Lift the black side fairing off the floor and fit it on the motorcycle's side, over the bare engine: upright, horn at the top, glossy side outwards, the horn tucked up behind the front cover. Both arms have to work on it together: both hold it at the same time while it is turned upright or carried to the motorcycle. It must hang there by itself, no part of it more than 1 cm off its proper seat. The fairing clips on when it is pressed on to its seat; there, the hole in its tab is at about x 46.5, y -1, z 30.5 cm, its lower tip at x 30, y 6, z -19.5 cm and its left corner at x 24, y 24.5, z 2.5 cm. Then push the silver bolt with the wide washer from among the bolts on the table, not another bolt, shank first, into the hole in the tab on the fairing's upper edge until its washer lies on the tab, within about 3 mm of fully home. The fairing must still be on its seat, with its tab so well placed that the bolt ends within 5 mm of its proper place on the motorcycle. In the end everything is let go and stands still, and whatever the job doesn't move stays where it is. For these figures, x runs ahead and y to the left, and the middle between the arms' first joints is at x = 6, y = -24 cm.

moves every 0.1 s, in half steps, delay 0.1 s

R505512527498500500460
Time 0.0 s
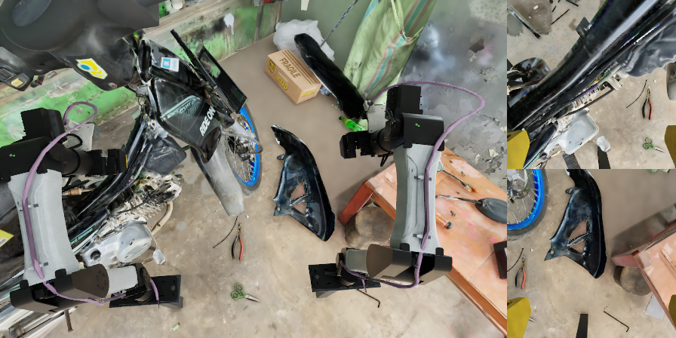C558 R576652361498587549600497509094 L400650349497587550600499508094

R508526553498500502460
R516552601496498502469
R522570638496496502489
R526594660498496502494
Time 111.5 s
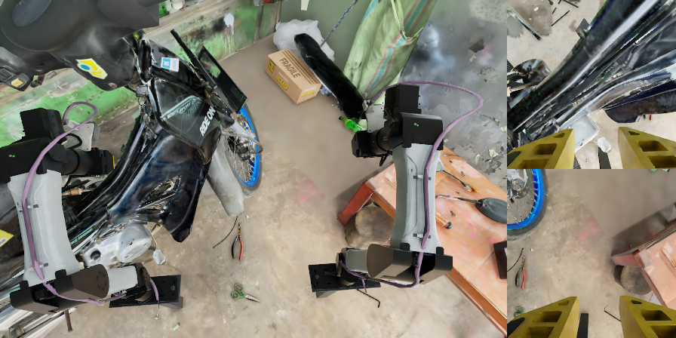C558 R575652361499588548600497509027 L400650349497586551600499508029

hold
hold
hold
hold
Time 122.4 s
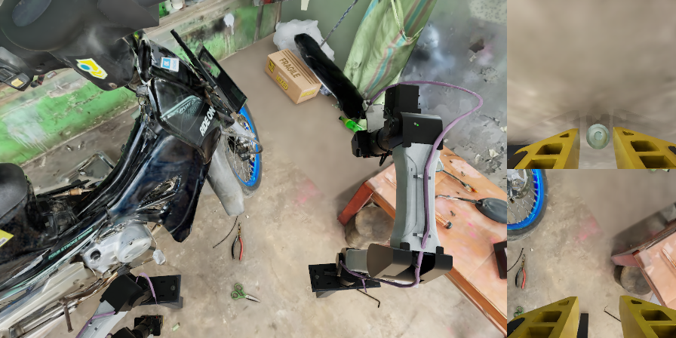C558 R575652361499588548600497509027 L395821266501594534400501499023

hold
hold
L500500500500500500478
L500500500500500500478
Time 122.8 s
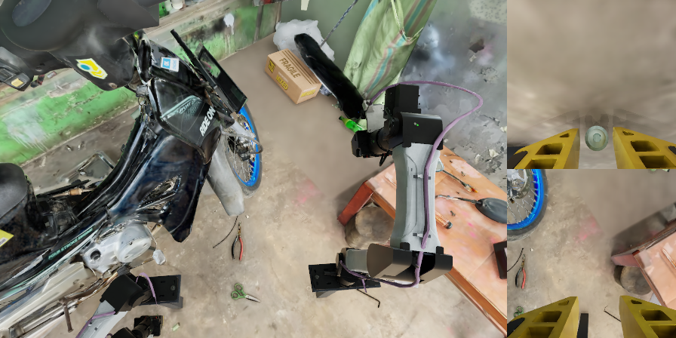C558 R575652361499588548600497509027 L395821265500594534400501499019

L500500500500500500487
L500500500500500500487
L500498500500500500487
hold
L500492500
L500486500
L500470498
L501456492
L495444473
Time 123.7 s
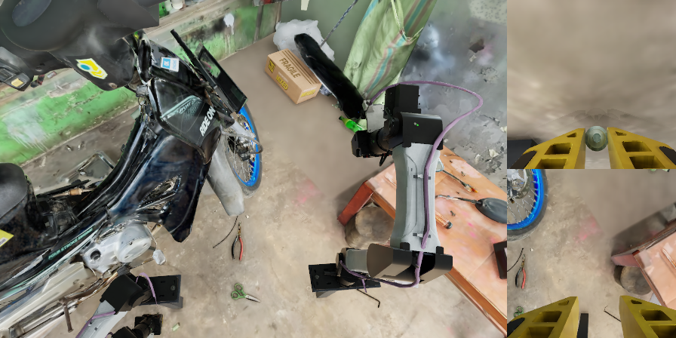C558 R575652361499588548600497509027 L396819267501593536400502499015

L489442454
L491458459
L497474477
L506486497
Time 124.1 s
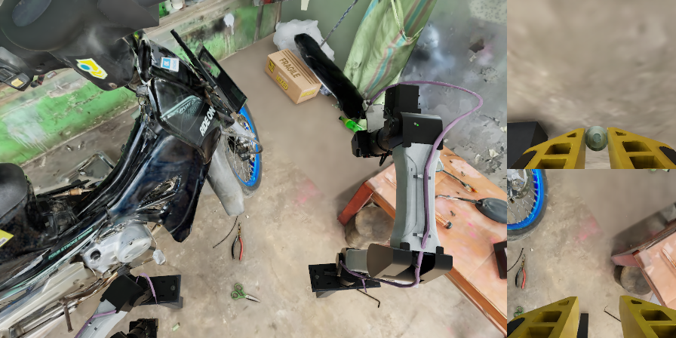C558 R575652361499588548600497509027 L394813262498594533400499497015

L509488505502504496490
L508488503
L508488501
L504490498
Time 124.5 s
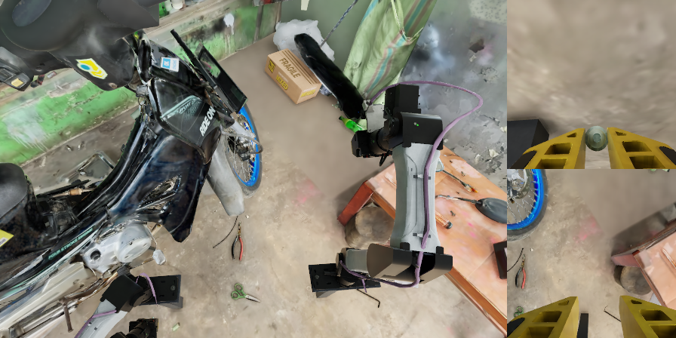C558 R575652361499588548600497509027 L395812263499594535400500498015

L499494492
L497498490
L497500492
hold
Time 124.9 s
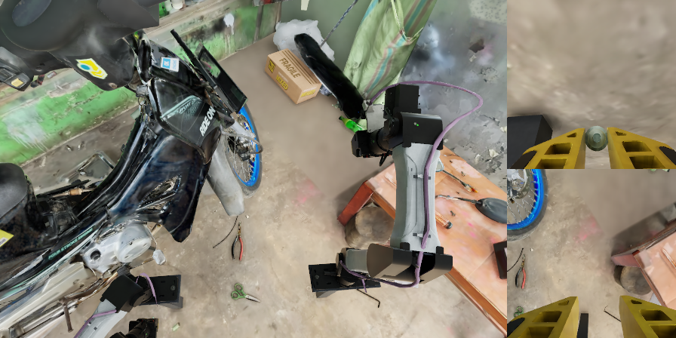C558 R575652361499588548600497509027 L395811262500594535400500499014

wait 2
L494484483
L488468466
L478442443496500502490
L474424429
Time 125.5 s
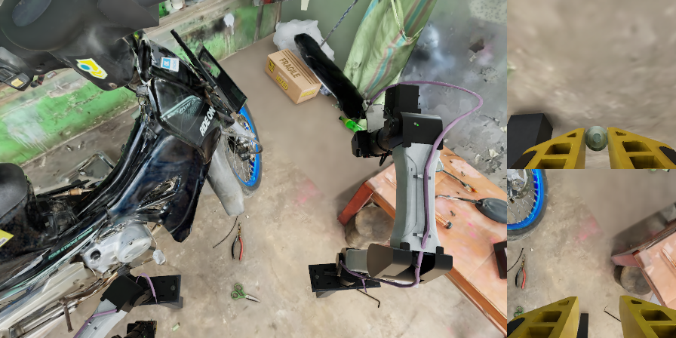C558 R575652361499588548600497509027 L394808259500594534400500498015

L475398421496500502490
L478382413496500502490
L480370413494500501490
L482368413494502499490
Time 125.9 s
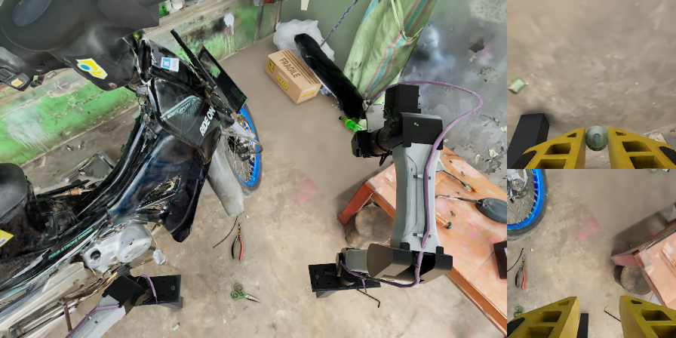C558 R575652361499588548600497509027 L388791241496596526400496497015

L481368419494502499490
L485368426494502499490
L479362423488502501490
L477356423484502502490
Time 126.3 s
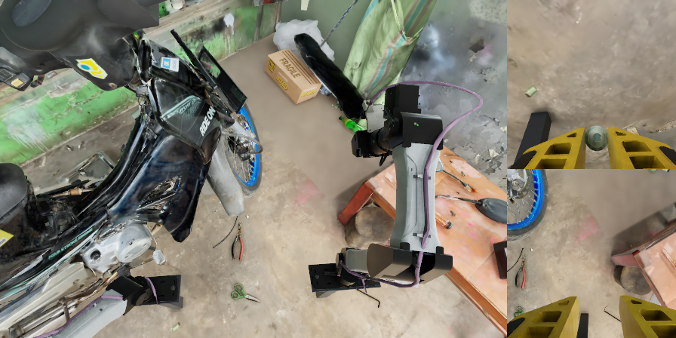C558 R575652361499588548600497509027 L383769225493598518400494497015

L474350429479504504490
L472348430477506505490
L469344440475508507490
L464340445471510509490
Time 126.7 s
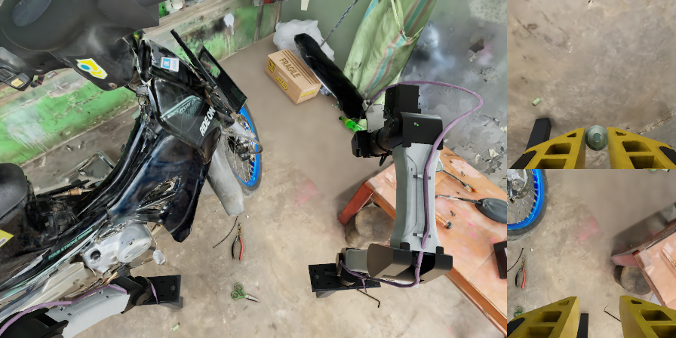C558 R575652361499588548600497509027 L379745212490599504401490500015

L461334457466514512490
L456328463464516512490
L450324476460520513490
L448322484458522515490
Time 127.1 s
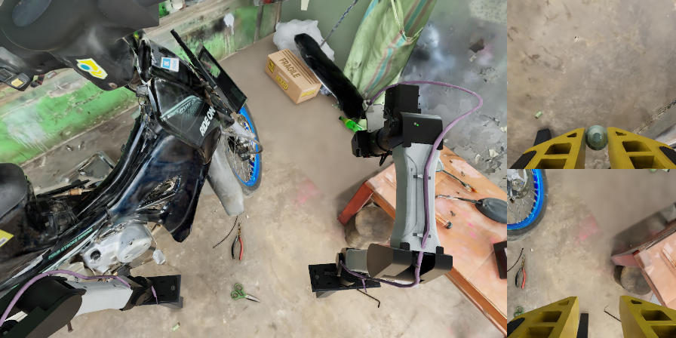C558 R575652361499588548600497509027 L375718206484598488401484507015

L448322498456524517490
L449320506454524519490
L449320520453526521490
L450318530451528522490
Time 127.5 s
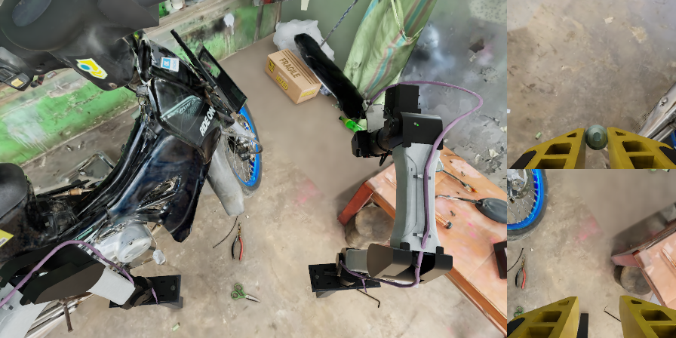C558 R575652361499588548600497509027 L368691207473592470405479522015

L452320545451530522490
L453322555451532524490
L456326569451536526490
L458330580451538526490
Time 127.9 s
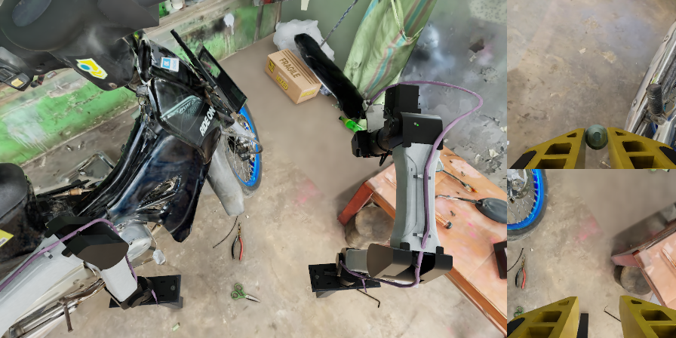C558 R575652361499588548600497509027 L363665217458580456412477541015

L461338594452544529490
L462344604452548531490
L464356619456554531490
L463364629458560531490
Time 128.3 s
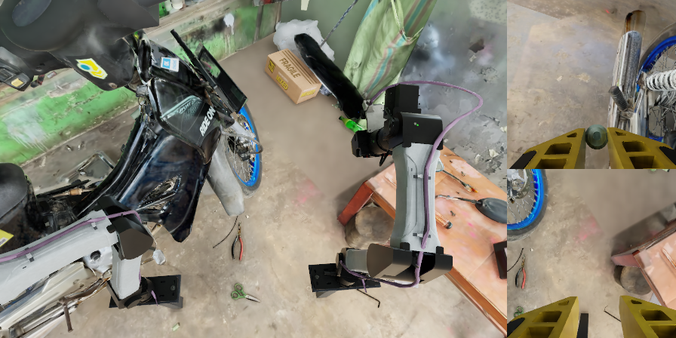C558 R575652361499588548600497509027 L358644234438564454428478566015

L464374639462566534490
L463384647464570534490
L468400655468574534490
L469406660472578535490
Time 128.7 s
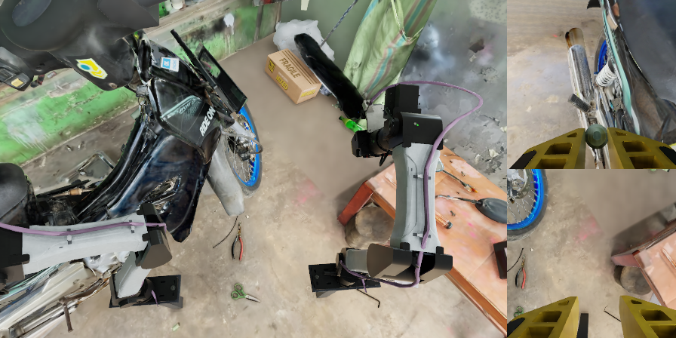C558 R575652361499588548600497509027 L355629259417549473461483590015

L479412663477578540490
L479416665483578542490
L492424670491576545490
L500434671499572544490
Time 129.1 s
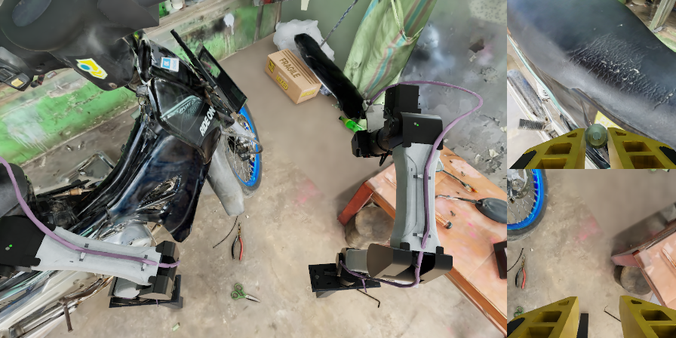C558 R575652361499588548600497509027 L354624288409540511508491599015

L512444673507568541490
L520446670515562542490
L537446665528556539490
L549444663538552537490
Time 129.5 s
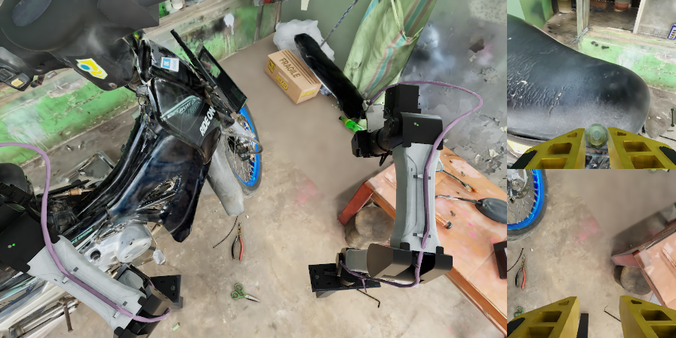C558 R575652361499588548600497509027 L359626316419533548550495587015

L566440655553548532490
L577438648565544526490
L595440636575538517490
L608438625584534508490
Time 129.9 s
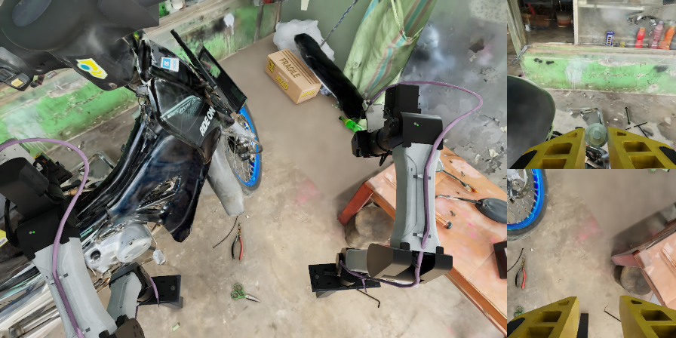C558 R575652361499588548600497509027 L372631342437521575575492566015

L623442601587528498490
L628448579588520490490
L631462550585512480490
L632476525580508471490
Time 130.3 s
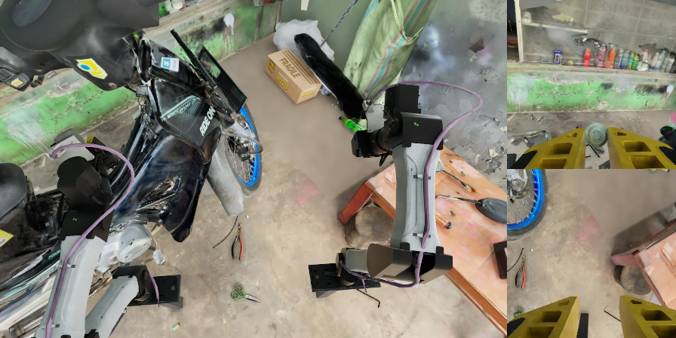C558 R575652361499588548600497509027 L396637361456503590587479544015

L619486498569502464490
L603488480561498457490
L575480481553492456490
L557476491548492455490
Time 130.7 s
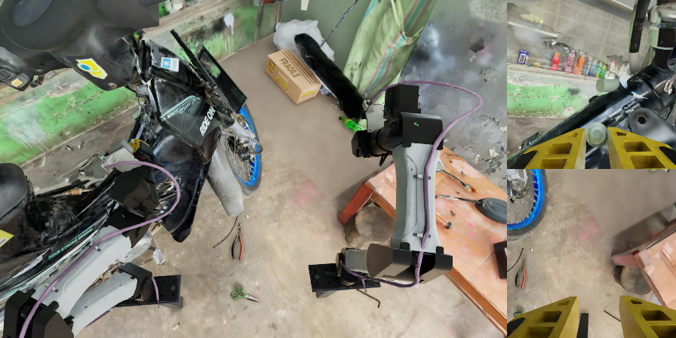C558 R575652361499588548600497509027 L420647365464491593589466531015

L527464513538490464490
L508456531532494471490
L498450534527496477490
L500442534527500479490
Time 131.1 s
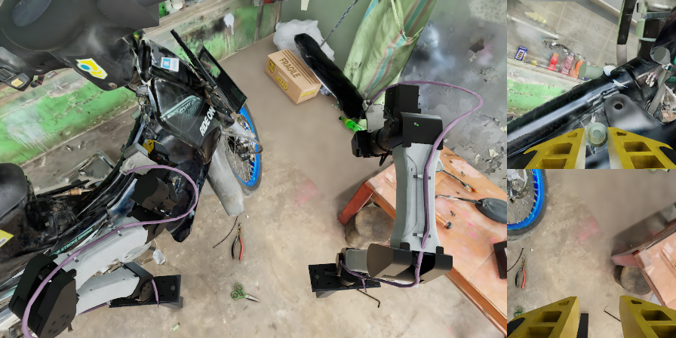C558 R575652361499588548600497509027 L425650368458488590584456533015

L505450529524504483490
L509458525522506486490
L512462520521508488490
L514460518521508488490
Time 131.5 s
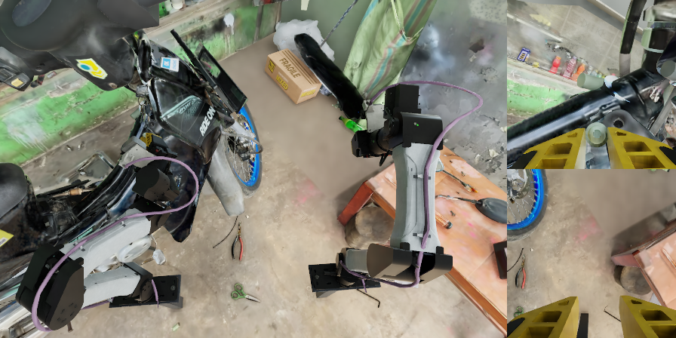C558 R575652361499588548600497509027 L424649372456487589582453534015

L513458514521508488490
L511456509521508488490
L511458507521508488490
L511458505520508488490
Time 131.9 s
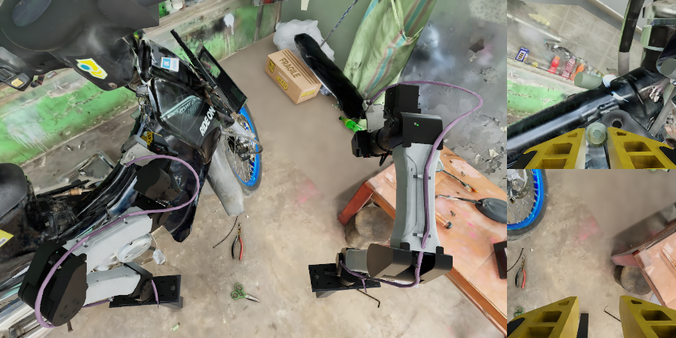C558 R575652361499588548600497509027 L424649373456486589582453533015

L511458505520506488490
L511460505520506488490
L509464505517506490490
L508478503513506493490
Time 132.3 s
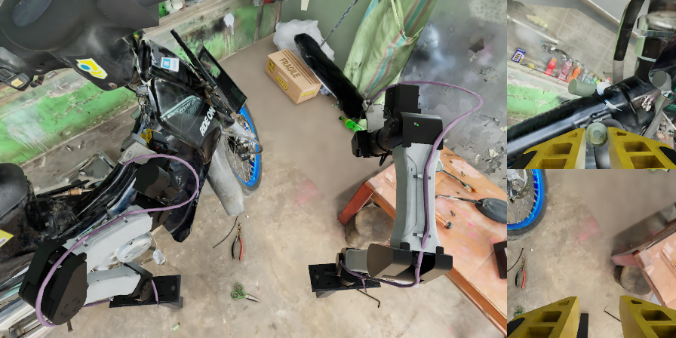C558 R575652361499588548600497509027 L425646374456484589581449530015

L504486500508504497490
L502492500
hold
hold
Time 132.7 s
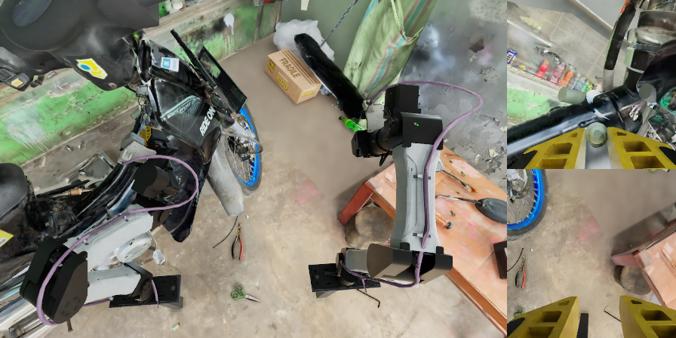C558 R575652361499588548600497509027 L426643374458480589580446526015

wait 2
L500506502
L502510504
L503512506
L501514508
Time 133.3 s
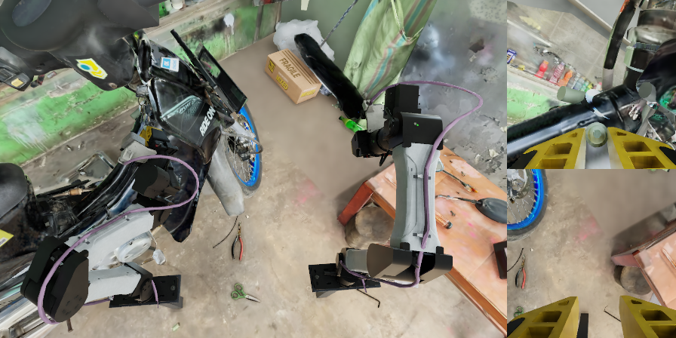C558 R575652361499588548600497509027 L426644374458480589580446526015

L501512508
L499510508
L499508508
L499506510
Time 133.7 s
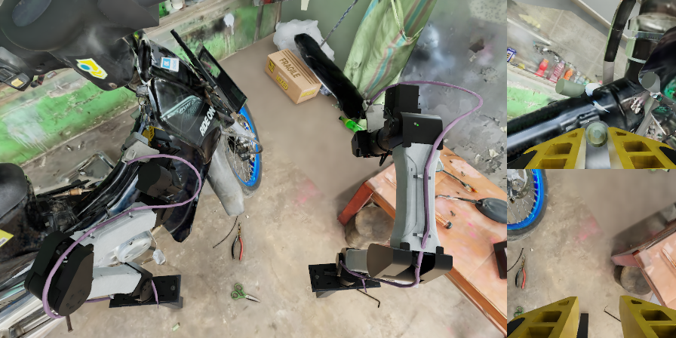C558 R575652361499588548600497509027 L427646376458481589580446526015

L499504506
L498500504
hold
hold
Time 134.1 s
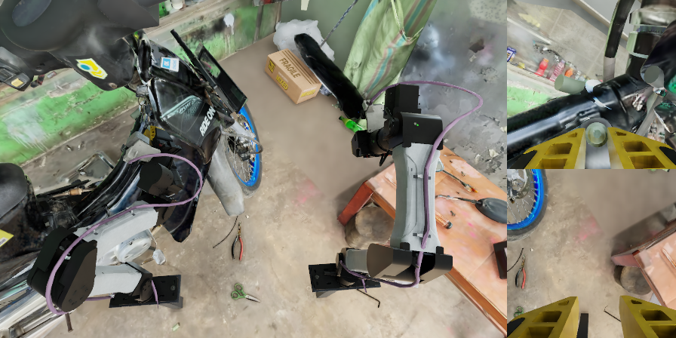C558 R575652361499588548600497509027 L426647377458481589580446526015

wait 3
L496498502
L498498502
L500500504
L502502504
L501504506
L501506506
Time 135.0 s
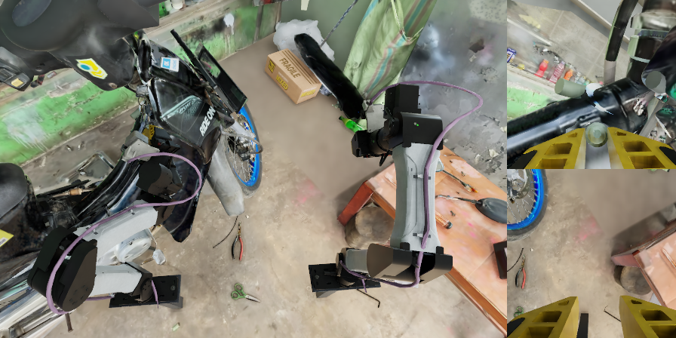C558 R575652361499588548600497509027 L426646377458480589580446526015

L499504506
L501504506
L501504506
L501504506
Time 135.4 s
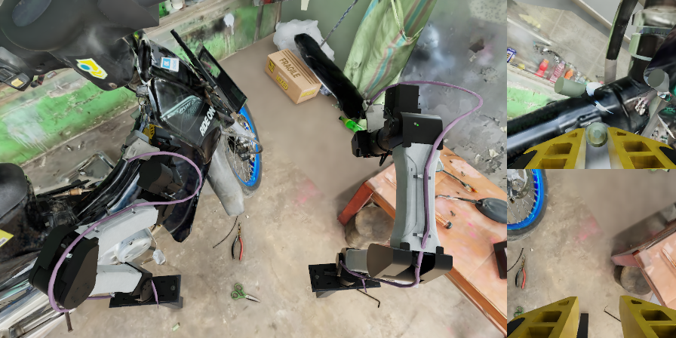C558 R575652361499588548600497509027 L426646378458480589580446526015

L502506504
L500504504
L500504502
L500504502
